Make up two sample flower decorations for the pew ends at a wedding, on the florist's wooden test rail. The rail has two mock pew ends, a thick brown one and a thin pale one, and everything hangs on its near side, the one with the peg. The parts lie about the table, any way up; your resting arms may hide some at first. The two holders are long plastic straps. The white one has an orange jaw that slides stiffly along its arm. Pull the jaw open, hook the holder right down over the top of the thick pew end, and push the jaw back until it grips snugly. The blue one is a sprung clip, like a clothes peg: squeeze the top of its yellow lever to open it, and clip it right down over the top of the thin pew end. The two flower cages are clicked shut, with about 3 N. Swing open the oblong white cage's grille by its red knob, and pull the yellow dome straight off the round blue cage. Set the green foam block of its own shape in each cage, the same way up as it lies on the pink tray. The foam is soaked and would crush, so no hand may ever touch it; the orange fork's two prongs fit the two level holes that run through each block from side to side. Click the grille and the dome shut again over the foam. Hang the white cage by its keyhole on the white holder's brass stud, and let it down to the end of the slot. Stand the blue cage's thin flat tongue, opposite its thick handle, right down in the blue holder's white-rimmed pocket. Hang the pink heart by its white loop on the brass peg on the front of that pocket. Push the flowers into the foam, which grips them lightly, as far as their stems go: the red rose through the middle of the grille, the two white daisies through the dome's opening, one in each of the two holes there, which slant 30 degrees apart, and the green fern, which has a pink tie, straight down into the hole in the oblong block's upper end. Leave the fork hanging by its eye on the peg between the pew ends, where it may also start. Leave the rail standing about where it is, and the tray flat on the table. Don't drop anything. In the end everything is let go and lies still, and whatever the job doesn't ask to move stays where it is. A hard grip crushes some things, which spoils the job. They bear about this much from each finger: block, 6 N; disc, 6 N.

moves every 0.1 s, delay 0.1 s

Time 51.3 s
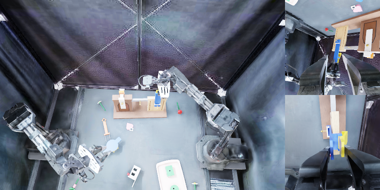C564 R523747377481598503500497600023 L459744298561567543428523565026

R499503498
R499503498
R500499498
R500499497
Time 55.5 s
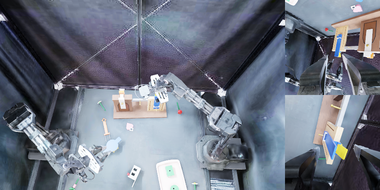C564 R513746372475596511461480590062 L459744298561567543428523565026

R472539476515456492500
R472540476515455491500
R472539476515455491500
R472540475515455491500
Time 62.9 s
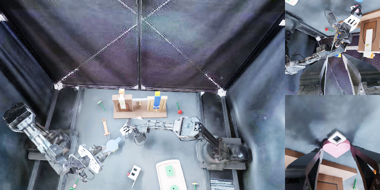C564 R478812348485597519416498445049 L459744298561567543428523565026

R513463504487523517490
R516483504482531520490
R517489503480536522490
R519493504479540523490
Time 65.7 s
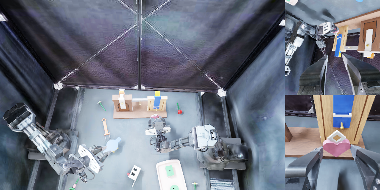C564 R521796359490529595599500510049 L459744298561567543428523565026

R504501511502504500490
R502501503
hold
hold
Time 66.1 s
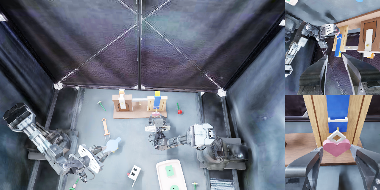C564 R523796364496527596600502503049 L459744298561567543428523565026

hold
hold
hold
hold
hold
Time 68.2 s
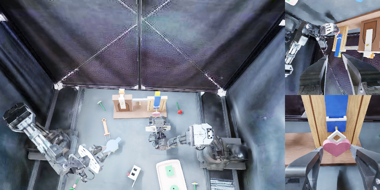C564 R523797364496526596600501504049 L459744298561567543428523565026

R501499506
R499500505
R499499505
R498499505
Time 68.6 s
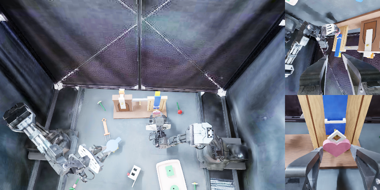C564 R524797366496526596600501504049 L459744298561567543428523565026

R497499505
R496498507
R496499508500500502490
R495499507
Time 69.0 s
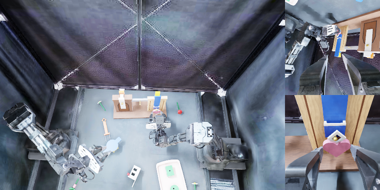C564 R524797368496526596600501504049 L459744298561567543428523565026

R496502503
R498504501500500500490
R497504500
R498503499
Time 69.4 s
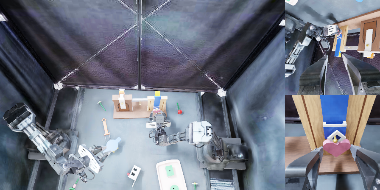C564 R524798370496526596600501504049 L459744298561567543428523565026

R498502499
hold
hold
hold
hold
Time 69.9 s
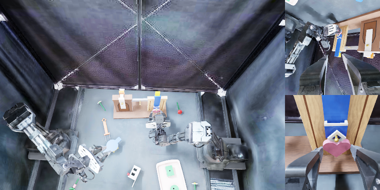C564 R524798370496526596600501504049 L459744298561567543428523565026

hold
hold
hold
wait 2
R500500500500500500515
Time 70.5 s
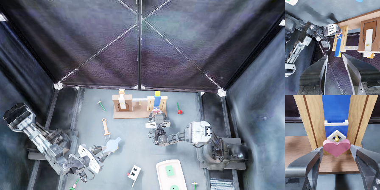C564 R524799370496526596600501504049 L459744298561567543428523565026

R500500500500500500515
R500501500500499500513
hold
hold
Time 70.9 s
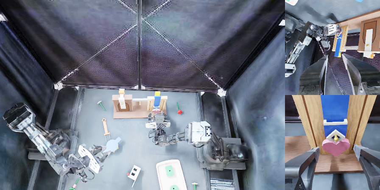C564 R524799370497527596600502503061 L459744298561567543428523565026

hold
hold
hold
hold
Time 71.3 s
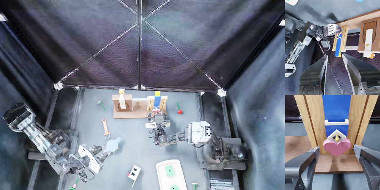C564 R523799370496526596600502504062 L459744298561567543428523565026

hold
hold
hold
R501494490 L500519498485499495524
R501488479500500502500 L501539495468498490524
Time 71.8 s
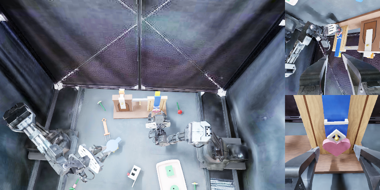C564 R524799370496527596600501504062 L459745297561567541428526565031

R501489472500500501500 L501549494457494488513
R499492470 L501550493454490489500
R500496481 L502548490453487492500
R500497491 L501549489452485494500
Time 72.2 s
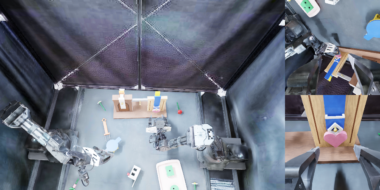C564 R524797362496527596600502504062 L460760294568572510430561536049

R500497497 L501550490452482497500
R500496498 L501552490452481499500
R499496498 L501551490452479502500
R499497498 L501550490452478504500
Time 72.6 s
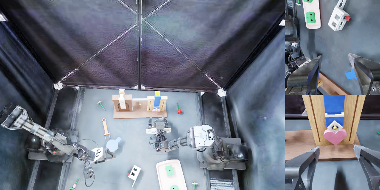C564 R524797360496527596600502503062 L460776290571568483430568481049

L501548490452476505500
L502546491453475507500
L501547492455475508500
L501547493456475509500
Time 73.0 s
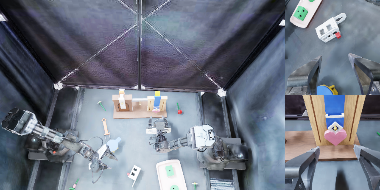C564 R524796360496527596600502504062 L461792285573559466438535430049

L510538491468482506500
L519528489479488503500
L514515493490494501500
L508505497496497500500
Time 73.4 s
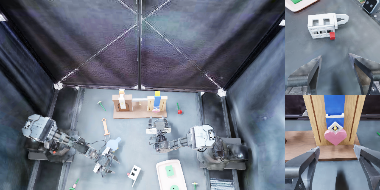C564 R524796360496527596600502504062 L464804282575553461452503412049

L503501499
hold
hold
hold
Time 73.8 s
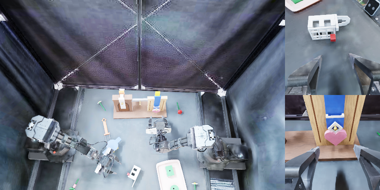C564 R524796360496527596600502504062 L466805281576552461454500411049

hold
hold
L511504494499499500485
L521508489499499499485
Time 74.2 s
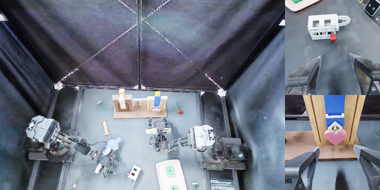C564 R524796360496527596600502504062 L467805281576552461454500411046

L519506490499499499491
L516506493
L515507495
L516507495
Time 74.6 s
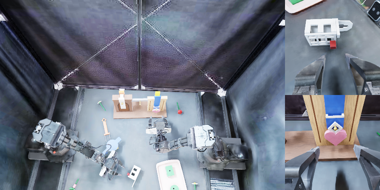C564 R524796360496526596600502504062 L473808277577551461456498410035

L514507495
L511505496
L507502498
L506502499
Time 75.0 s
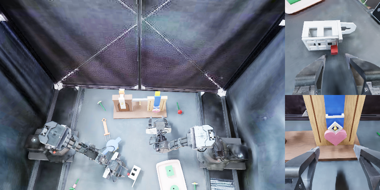C564 R524796360496526596600502504062 L477811276576551461456498410035

L507502498
L508502497
L508502497
L508501497
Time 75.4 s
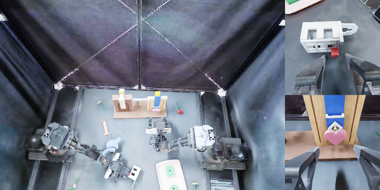C564 R524796360496526596600502504062 L479813275576551461456498410035

L505500499
L502499499
hold
L501498500
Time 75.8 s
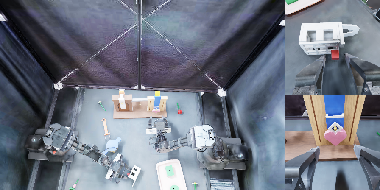C564 R524796360496526596600502504062 L480814274576551461456498410035

hold
L501498501
L501498500
L501497500
hold
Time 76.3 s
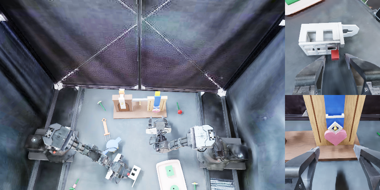C564 R524796360496526596600502504062 L480813274577551461456498410035

L500499500500500500466
L501498501500500499466
L500499500500500500480
L501498500500500499488
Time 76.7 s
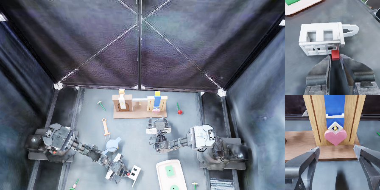C564 R524796360496526596600502504062 L480813274577551461456499410013

L501499501500500500488
L501498500500500500488
L501476501496496502490
L501452502493492503490
L499453504486485508490
L496468505481479514490
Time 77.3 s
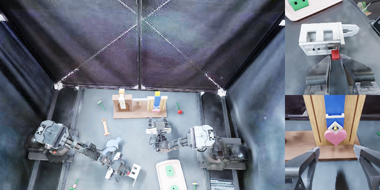C564 R524796360496526596600502504062 L481804275578552464462492408013

L497481507476474518490
L498483509473471519490
L499484510471469519490
L500485510471469520490
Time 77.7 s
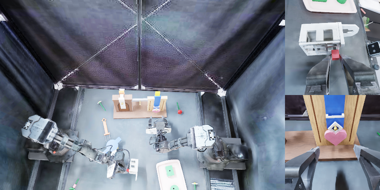C564 R524796360496526596600502504062 L479796278576560473499459409013

L499488509470469521490
L500489510470468521490
L500492511470467521490
L501493511471469521490
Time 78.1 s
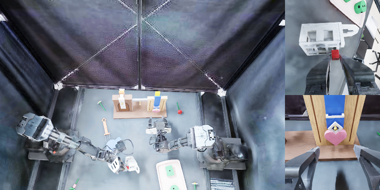C564 R524796360496526596600502504062 L478792281567571477547436439013

L500497511472469522490
L499501510471468524490
L500502509472469525490
L499506509472469526490
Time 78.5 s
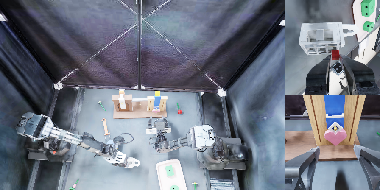C564 R524796360496526596600502504062 L478791284554580475580442487013

L499507508472469527490
L499507509472468527490
L499509508474471526490
L499511507476474525490
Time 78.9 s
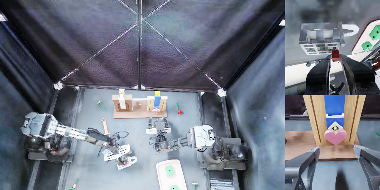C564 R524796360496526596600502504062 L477792286538586466590474535013

L499520504484484517490
L500528502492492509490
L501522500496497504490
L498515500498499503490
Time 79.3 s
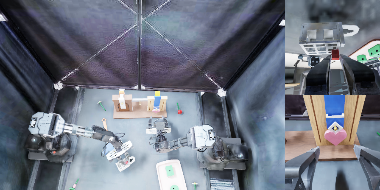C564 R524796360496526596600502504062 L478796287531585458584496554013

L496509500499499503490
L495508502499499503490
L495508501499499503490
L495508501499499503490
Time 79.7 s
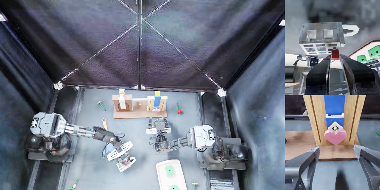C564 R524796360496526596600502504062 L478797287531585457584497554013

L495507501
L498504501
L499502500
hold
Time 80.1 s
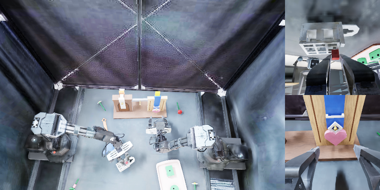C564 R524796360496526596600502504062 L478799287530585457584498555013

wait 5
L500503500
L501506501
L501508501500499500490
L502506500
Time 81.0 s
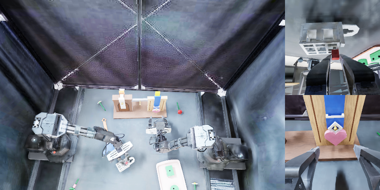C564 R524796360496526596600502504062 L477801287529585457584499555013

L501507501
L499507499
L499507500
L500503500
